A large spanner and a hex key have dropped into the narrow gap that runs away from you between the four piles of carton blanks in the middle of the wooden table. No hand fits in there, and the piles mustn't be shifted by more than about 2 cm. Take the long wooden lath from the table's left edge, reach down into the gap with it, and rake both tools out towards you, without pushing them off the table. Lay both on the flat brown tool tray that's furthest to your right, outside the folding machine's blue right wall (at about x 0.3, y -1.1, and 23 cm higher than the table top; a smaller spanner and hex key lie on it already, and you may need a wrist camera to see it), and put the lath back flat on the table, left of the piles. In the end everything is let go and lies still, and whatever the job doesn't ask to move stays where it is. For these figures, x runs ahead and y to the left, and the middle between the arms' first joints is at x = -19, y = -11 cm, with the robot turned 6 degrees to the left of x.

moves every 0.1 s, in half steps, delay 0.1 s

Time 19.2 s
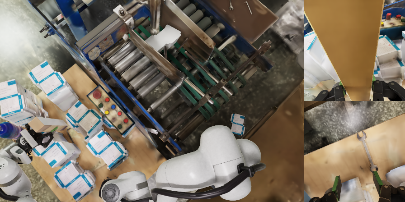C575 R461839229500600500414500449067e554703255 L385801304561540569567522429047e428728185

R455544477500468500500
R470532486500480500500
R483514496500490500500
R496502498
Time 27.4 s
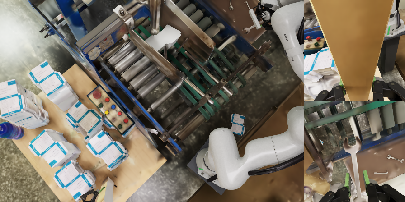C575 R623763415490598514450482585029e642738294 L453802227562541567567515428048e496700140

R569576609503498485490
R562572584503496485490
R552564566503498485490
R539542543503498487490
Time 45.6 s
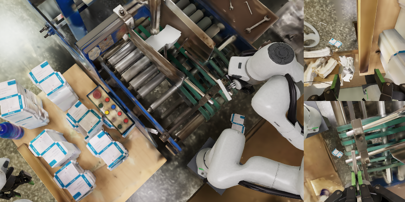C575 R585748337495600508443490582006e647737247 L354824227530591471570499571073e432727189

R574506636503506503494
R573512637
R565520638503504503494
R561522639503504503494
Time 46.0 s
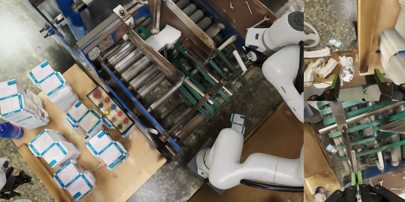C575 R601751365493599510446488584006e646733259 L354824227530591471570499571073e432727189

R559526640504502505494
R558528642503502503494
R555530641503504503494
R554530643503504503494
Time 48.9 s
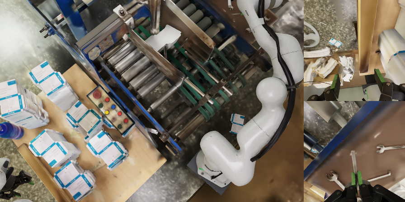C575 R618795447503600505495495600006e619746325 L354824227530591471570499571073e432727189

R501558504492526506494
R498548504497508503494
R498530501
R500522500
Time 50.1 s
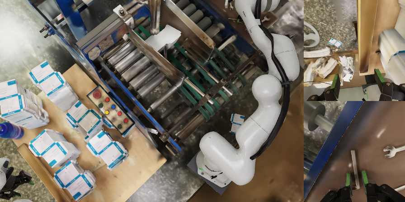C575 R618808448500600500512500599024e618752329 L354824227530591471570499571073e432727189

hold
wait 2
R500482500
R500466500
R494436492
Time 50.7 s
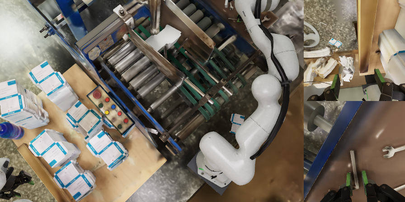C575 R619807448501600500512500599024e617751329 L354824227530591471570499571073e432727189

R486422486497500497500
R478420477496500493500
R471426472498500491500
R475444474499500493500
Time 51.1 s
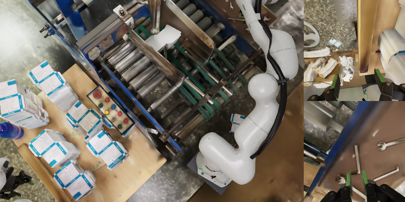C575 R615791445504600499512500599024e613746329 L354824227530591471570499571073e432727189

R485454476499500493500
R494480487
R496496495
R500504497
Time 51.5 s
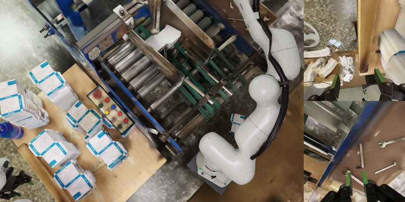C575 R612783442508600499512500599024e612741327 L354824227530591471570499571073e432727189

hold
hold
hold
hold
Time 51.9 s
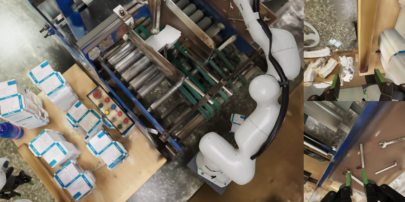C575 R612783442508600499512500599024e612741327 L354824227530591471570499571073e432727189

hold
hold
hold
hold
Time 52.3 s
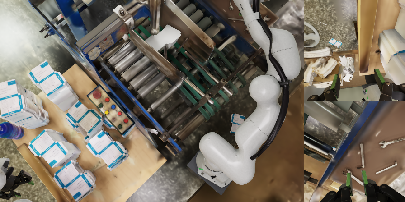C575 R612783442508600499512500599024e612741327 L354824227530591471570499571073e432727189

hold
hold
hold
hold
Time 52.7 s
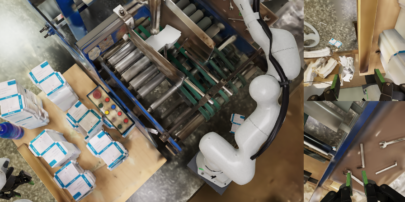C575 R612783442508600499512500599024e612741327 L354824227530591471570499571073e432727189

hold
hold
hold
hold
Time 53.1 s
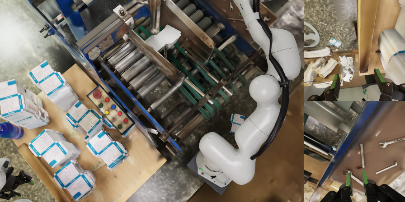C575 R612783442508600499512500599024e612741327 L354824227530591471570499571073e432727189

done
